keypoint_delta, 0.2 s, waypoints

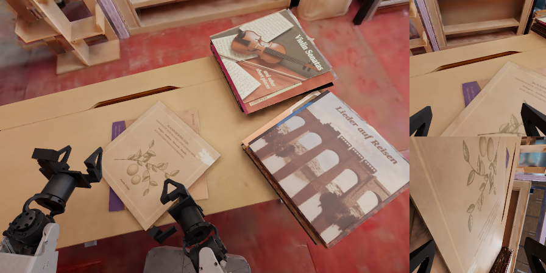R -152 658 113, -49 47 73, -25 -88 39, 90. L -382 552 206, 10 36 93, 99 1 -11, 89. Camera 725, -10 92 39, 99 10 0

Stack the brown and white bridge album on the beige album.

R521501487498499503498488501 L500500500496500500504500500
